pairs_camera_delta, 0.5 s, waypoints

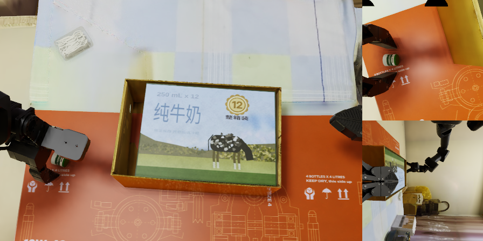R 282 -1 681, -98 -17 6, 18 -94 30, 0. L -270 86 849, 2 31 95, -33 90 -29, 60. Camera 845, -2 -31 -95

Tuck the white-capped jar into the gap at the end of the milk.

R: position x=+0 y=+0 z=+0 | L: position x=+1 y=+1 z=+1 rotation rx=+0.0 ry=+0.1 rz=+0.0 grip=-51
